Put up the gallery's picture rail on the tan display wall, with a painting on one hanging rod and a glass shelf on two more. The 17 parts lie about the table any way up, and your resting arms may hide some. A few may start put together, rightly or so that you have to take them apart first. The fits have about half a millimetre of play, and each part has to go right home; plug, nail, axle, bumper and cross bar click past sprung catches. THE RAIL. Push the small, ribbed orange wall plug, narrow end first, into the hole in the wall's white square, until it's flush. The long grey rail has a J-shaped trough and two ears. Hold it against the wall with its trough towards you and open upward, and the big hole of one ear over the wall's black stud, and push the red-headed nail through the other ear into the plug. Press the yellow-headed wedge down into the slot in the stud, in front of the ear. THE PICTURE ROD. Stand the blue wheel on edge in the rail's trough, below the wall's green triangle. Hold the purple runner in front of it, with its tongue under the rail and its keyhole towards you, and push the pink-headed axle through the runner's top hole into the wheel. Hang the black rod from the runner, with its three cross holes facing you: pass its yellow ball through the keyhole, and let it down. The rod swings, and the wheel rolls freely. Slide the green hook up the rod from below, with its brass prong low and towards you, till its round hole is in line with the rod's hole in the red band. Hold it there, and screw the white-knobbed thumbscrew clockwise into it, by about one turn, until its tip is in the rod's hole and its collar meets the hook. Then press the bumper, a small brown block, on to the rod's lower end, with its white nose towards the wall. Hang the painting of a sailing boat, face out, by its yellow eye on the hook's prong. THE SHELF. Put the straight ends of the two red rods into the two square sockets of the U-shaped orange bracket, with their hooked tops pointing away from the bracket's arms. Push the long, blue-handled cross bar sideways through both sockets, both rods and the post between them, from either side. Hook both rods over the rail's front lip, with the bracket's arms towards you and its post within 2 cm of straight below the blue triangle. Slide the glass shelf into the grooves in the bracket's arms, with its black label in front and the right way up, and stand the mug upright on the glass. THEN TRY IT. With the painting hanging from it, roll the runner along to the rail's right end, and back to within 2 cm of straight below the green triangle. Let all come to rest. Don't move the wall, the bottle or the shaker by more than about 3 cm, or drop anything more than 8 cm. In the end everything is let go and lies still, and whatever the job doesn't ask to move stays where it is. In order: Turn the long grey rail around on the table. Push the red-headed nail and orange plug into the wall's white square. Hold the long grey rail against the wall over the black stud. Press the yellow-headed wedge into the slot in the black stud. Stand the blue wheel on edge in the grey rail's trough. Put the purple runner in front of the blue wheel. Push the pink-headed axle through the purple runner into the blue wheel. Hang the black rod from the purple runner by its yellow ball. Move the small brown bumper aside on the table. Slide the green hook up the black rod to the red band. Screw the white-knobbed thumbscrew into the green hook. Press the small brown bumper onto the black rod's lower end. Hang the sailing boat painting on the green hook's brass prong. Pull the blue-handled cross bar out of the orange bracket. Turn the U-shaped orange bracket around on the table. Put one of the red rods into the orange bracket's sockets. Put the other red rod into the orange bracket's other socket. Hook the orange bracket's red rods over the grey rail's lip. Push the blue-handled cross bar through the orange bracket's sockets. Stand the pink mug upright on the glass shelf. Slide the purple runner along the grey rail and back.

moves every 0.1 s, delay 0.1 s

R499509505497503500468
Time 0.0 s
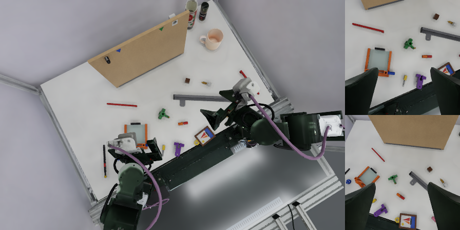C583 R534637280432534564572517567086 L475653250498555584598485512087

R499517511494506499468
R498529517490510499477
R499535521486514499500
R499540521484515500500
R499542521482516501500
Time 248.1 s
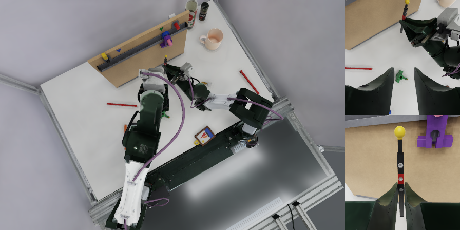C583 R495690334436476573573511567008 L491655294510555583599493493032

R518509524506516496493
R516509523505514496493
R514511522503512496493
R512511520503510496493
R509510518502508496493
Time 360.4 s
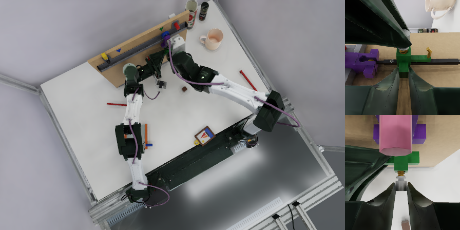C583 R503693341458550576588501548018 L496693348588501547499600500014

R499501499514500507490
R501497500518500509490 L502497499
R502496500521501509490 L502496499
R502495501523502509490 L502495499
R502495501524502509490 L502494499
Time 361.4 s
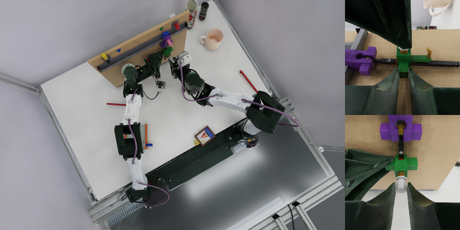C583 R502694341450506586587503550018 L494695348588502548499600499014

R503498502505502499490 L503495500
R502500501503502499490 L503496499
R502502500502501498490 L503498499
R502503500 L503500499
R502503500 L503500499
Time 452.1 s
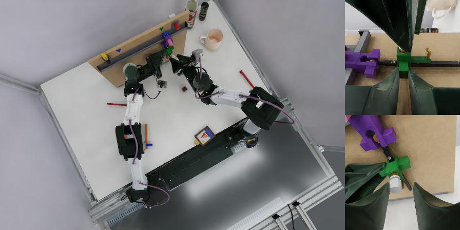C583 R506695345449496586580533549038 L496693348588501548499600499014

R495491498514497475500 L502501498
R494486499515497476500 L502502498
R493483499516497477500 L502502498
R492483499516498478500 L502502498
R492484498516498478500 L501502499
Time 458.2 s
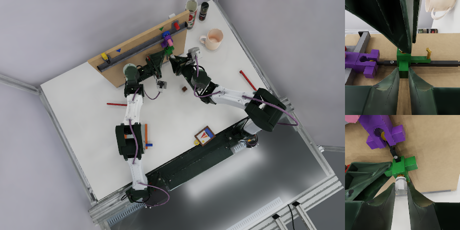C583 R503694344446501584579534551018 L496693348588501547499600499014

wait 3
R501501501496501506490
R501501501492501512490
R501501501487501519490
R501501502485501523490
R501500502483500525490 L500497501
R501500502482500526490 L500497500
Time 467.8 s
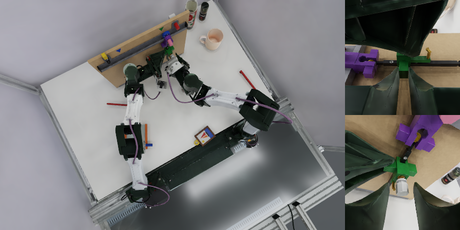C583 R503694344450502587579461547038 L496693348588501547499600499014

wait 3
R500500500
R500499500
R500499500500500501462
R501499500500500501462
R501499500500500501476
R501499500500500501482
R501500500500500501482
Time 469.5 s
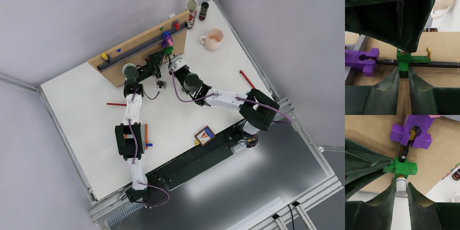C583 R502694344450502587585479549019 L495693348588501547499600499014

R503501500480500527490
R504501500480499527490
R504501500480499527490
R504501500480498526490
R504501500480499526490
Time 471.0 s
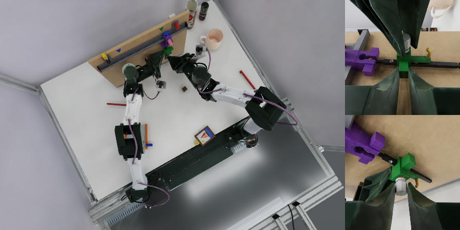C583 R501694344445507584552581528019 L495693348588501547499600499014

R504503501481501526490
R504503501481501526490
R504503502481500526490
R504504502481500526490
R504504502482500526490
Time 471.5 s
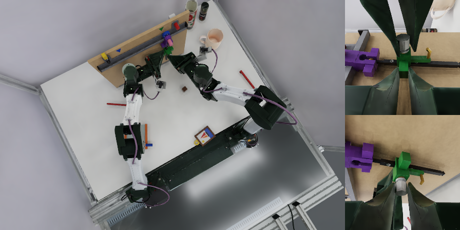C583 R501693344444508583529595510019 L495693348588501547499600498014

R504504502482500526490
R504504502482500526490
R503504502481500526490
R503505502481500526490
R504505502481500526490
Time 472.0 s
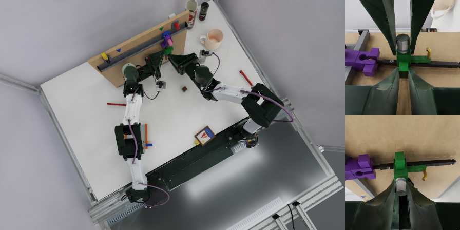C583 R501693344442507581498600490019 L495693348588501547499600499014

R504505501481500526490
R504505501486500519490
R504505501490500512490
R504505501494500506490
R504505501496500503490
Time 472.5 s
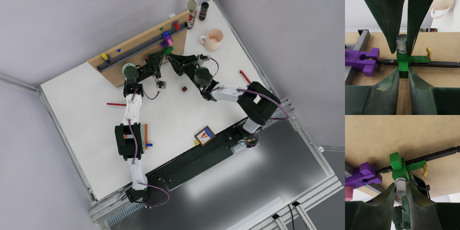C583 R501693344441505581475594476019 L495693348588501547499600498014

R503505501497500502490
R503505501497500501490
R503505501
R503505501
R503505501
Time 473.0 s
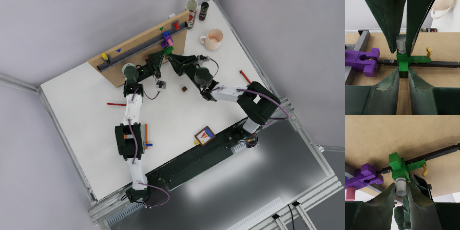C583 R501693345441505580472592473019 L495693348588501547499600499014

R502505501
R502505501
R501505501
R501505501
R501505501
R501505501
R501504500
R501504500
R501504500
R501504500
R501504500
R500504500
R500504500
R500504500
R500504500
R500503500
R500503500
R500503500
R500503500
R500503500
R500503500499500499520
R500503500499500499520
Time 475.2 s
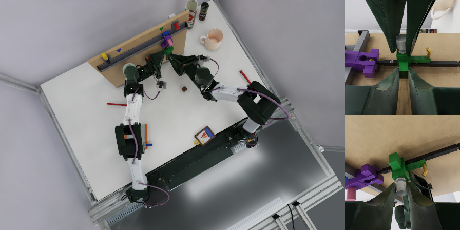C583 R501693345440505580472592473019 L496693348588501547499600498014

R500503500500500499519
R499493499502500502500
R499492499503500503500
R499492499502500503500
R499492499502500503500
R499492499507500496500
R499492499512500489500
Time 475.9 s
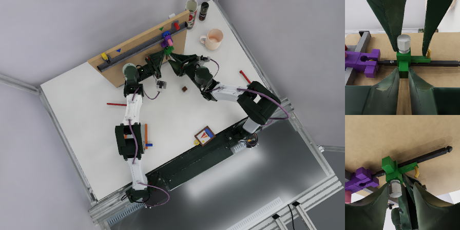C583 R502696345441509580475592471038 L496693348588501547499600500014

R500492500517500483500
R500492500519501479500
R500491499520500477500
R499491499521500476500
R499491500521500475500
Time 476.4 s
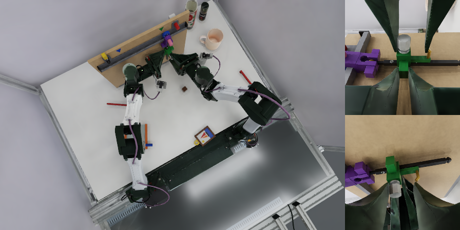C583 R503696345443507582496599489039 L496693348588501547499600500014

R498491499521500475500
R497491499521500475500
R496491499521500474500
R495491498521499474500
R495491498521499474500
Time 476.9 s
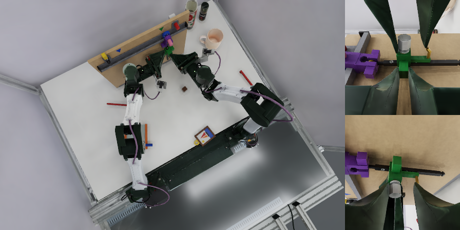C583 R504695346445504584522597510039 L496693348589501546499600499014

R495491498520499474500
R494491497520499474500
R494492497520499474500
R494492498519499473500
R494491498519499473500
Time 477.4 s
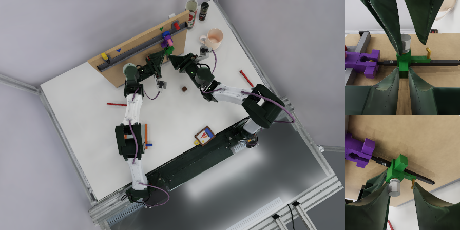C583 R503695345445501584551580532039 L496693348589501546499600499014

R495490499519499473500
R496489500519500474500
R497488501519500474500
R497486501519500475500
R497484501520501475500
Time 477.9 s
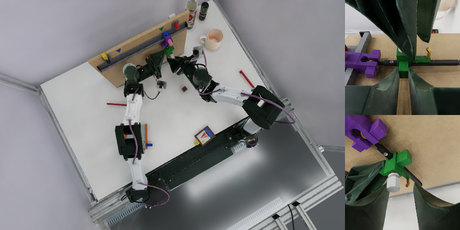C583 R503697344444504582570555545039 L496693348589501546499600500014

R498482502520501476500
R497478502521501477500 L500502500
R495474502522500479500 L500503500
R493470502522499481500 L500504500
R492470501518499488500 L500504500
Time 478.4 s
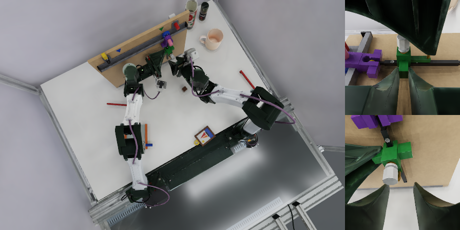C583 R504700344445508583583515554039 L496692348589500546499600501014

R493470502513499495500 L499504500
R493472502509500501500 L500504500
R492472502506500504500 L500504500
R492471502505500506500 L500504500
R491471501505500506500 L500504500
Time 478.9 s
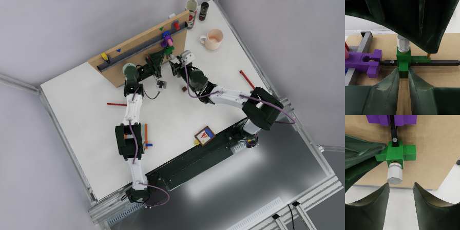C583 R504700345445508583583503555039 L496692348589500546499600501014

R492474501505499506500 L500504500
R495481499503499505500 L500504500
R498487499502500504500 L500504500
R499488500502500504500 L500503500
R499489500502500504500 L500503500
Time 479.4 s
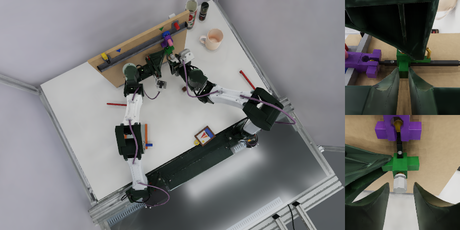C583 R502695345444504583583504555039 L496692348589501546499600500014

R499492500501500503500 L499502500
R500496500 L500502500
L500502500
hold
L500502500
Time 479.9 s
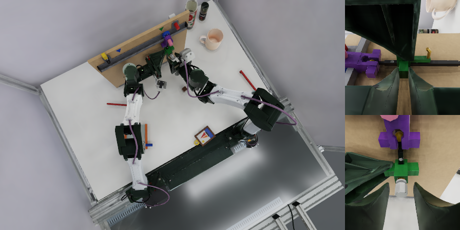C583 R502693345444501583583505556039 L496692348589501546499600500014

hold
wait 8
R500502500500500500462
R500502500500500499462
R500501500500500499476
R500502500500500499483
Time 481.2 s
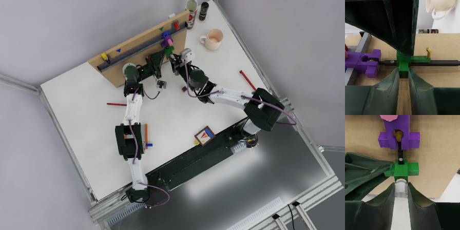C583 R502693345444501583583505556018 L496692348589501546499600500014

R500502500500500499483
R500501500500500499483
R500501500496500506490 L500501500
R500502501491500514490 L500500500
R500502501487500520490
R500502501485499524490
R500503500484498526490
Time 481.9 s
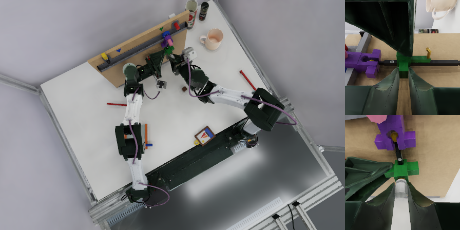C583 R502693345446501584582521553018 L496692348588501547499600500014

R500503500483498527490
R500503500483498527490
R500503500483498528490
R501503500483498528490
R501504500483498528490
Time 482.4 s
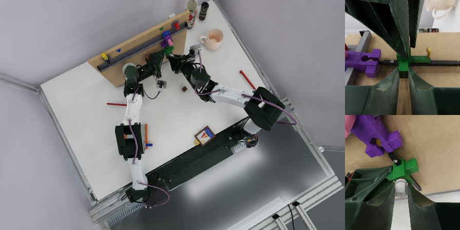C583 R501693345446501584571554545018 L496692348588501547499600500014

R501504500484498528490
R501504500484498528490
R501504500484498528490
R501504501484498529490
R501505501484499529490
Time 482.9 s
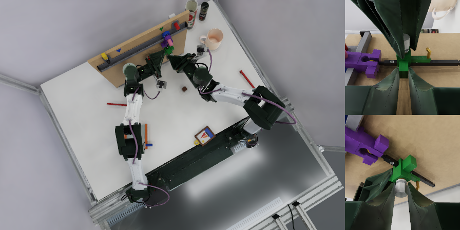C583 R501692345446501584551580532018 L496692348589501546499600500014

R501505501484499529490
R501505501484499528490
R501505501484498528490
R501505501483498528490
R501506501483498528490
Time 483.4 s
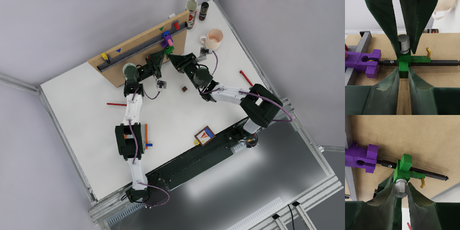C583 R501693345446499584523596516018 L496693348588501547499600499014

R501506500483498528490
R501505500483499528490
R501506500483499528490
R501506500483499528490
R502506500488499521490
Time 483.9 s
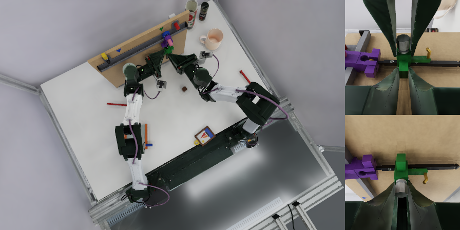C583 R501693345446499584493600496018 L496693348588501547499600499014

R503505500492499515490
R503505501496499509490
R503505500498500506490
R503505500499500504490
R502505500499500503490
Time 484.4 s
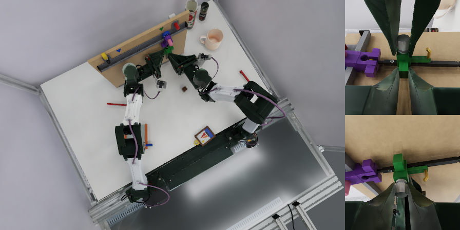C583 R501693345446499584483598490018 L496693348588501547499600500014

R503505501
R502505500
R501505500
R500505500
R500505500
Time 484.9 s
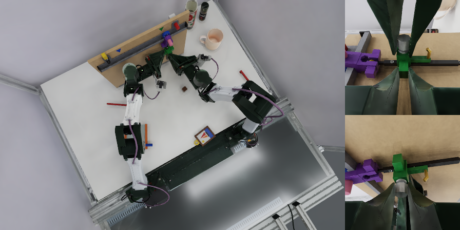C583 R501693345446497584479597490018 L496693348589501546499600500014

R500504500
R500504500
R500504500
R500504500
R500504500
R500504500
R500504500
R500504500
R500504500500500498527
R500504500500500499527
R500504500499500499524
R500502500
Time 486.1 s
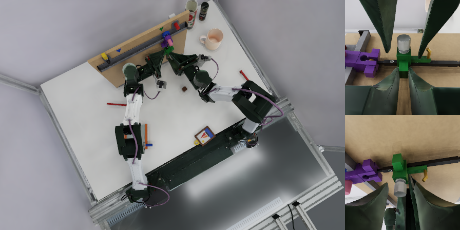C583 R501693345446498584479597490043 L496693348588501547500600498014

hold
hold
hold
R500498500505500493500
R501497500509500486500
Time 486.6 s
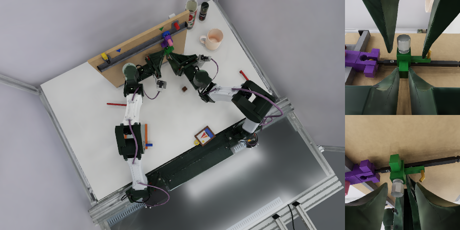C583 R501694345446499584480597489044 L496693348588501547500600498014

R501496500514500480500
R501493500517500477500
R502490501518500475500
R503488501519501474500
R503488502519501473500
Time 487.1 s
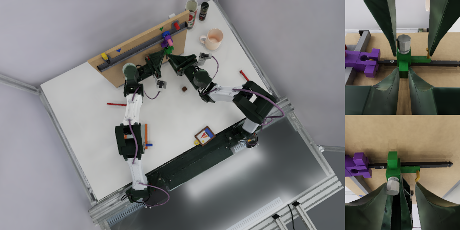C583 R501696344445500583504600503044 L496693348588501547499600499014

R503488502520502473500
R503487503520502473500
R502486503520502473500
R501486503520501473500
R500485502520501473500
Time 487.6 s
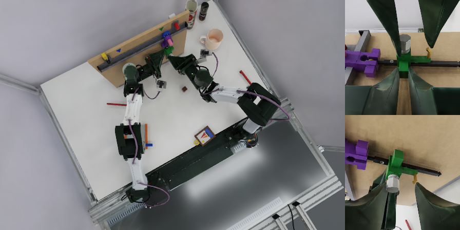C583 R502696344445500583531593520044 L496693348588501547499600499014

R500485502520502473500
R499484501520502473500
R498484501520501473500
R497484500520501474500
R497483501521501474500
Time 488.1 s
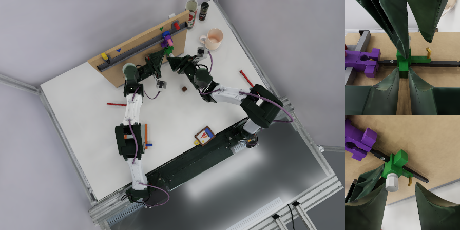C583 R503697345445502583560571538044 L496693348588501547499600500014

R498482501521501475500
R498480501521501475500
R498478501521501476500
R497476501521501476500
R497475501522501477500
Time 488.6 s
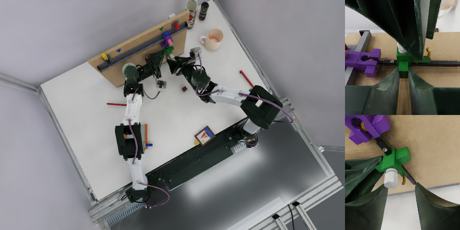C583 R503699345445504583577540549044 L496692348588501547499600500014

R497474501522500477500
R497474501522500477500
R497475501521501477500
R496475501521501477500
R496476501521501477500
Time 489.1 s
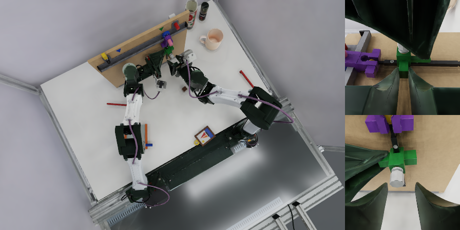C583 R503698344445504583583509555044 L496692348588501547499600500014

R496477501521500477500
R497480501521501477500
R496482501521501477500
R496483501516501483500
R495483502511500490500
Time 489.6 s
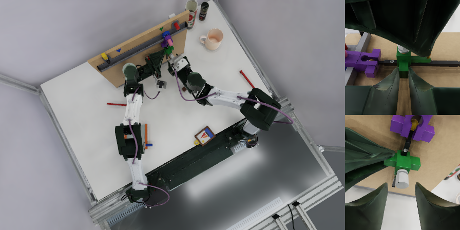C583 R503696344445503583580474554044 L496692348588501547499600500014

R495484503507500496500
R495485503505500499500
R495485502504500501500
R495486502504500502500
R495488501503500502500
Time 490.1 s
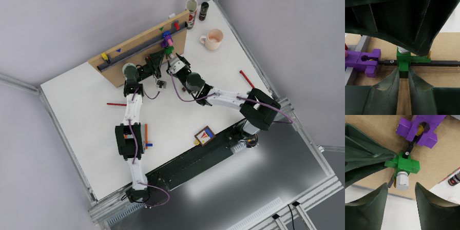C583 R502694345445502583578465552044 L496692348588501547499600500014

R497492500
R498495500
R498497499
R499498500
R499498500
hold
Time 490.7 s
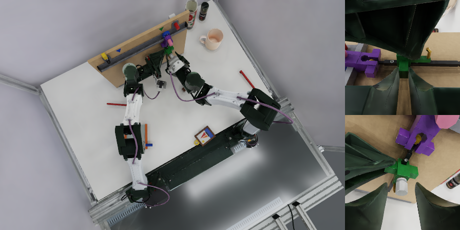C583 R502693345445500583578464551044 L496692348588501547499600500014

hold
hold
hold
hold
hold
